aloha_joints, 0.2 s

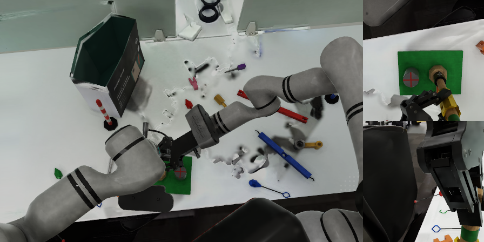R joints 53 75 -177 -76 27 -32 37, 339 -20 155, 17 84 -51, 98 -20 0, 25. L joints -91 -85 139 88 97 76 -50, 338 -16 237, 21 -15 -97, 62 79 1, 16. Camera 124 49 1017, 30 -20 -93, -57 -82 0
[-1.585, -1.482, 2.427, 1.544, 1.699, 1.331, -0.865, 0.25, 0.925, 1.307, -3.090, -1.330, 0.467, -0.559, 0.647, 0.39]

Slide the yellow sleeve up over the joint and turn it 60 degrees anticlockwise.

[-1.585, -1.482, 2.427, 1.544, 1.699, 1.331, -0.865, 0.24, 0.963, 1.342, -3.097, -1.199, 0.341, -0.686, 0.753, 0.33]
